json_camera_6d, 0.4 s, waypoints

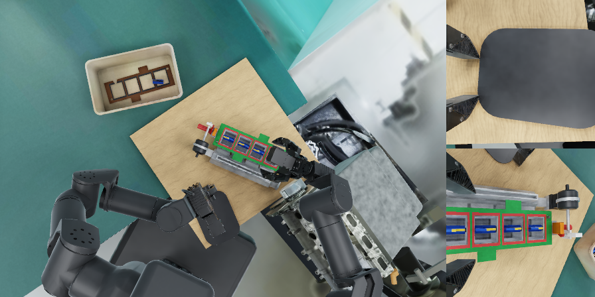R 146 20 1383, -47 -17 86, 40 -92 4, 91. L -72 156 1502, -2 0 100, -88 47 -2, 55. Camera 1532, 0 -5 -100
{"right": {"position": [0.146, 0.020, 1.383], "rotation": [-0.785, -0.366, -0.500, 0.401, -0.915, 0.042], "gripper": 0.091}, "left": {"position": [-0.072, 0.156, 1.502], "rotation": [0.468, 0.884, 0.007, -0.884, 0.468, -0.020], "gripper": 0.055}}

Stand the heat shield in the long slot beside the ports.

{"right": {"position": [0.146, 0.020, 1.383], "rotation": [-0.784, -0.367, -0.500, 0.401, -0.915, 0.042], "gripper": 0.092}, "left": {"position": [-0.070, 0.171, 1.500], "rotation": [0.546, 0.838, 0.009, -0.837, 0.546, -0.022], "gripper": 0.054}}
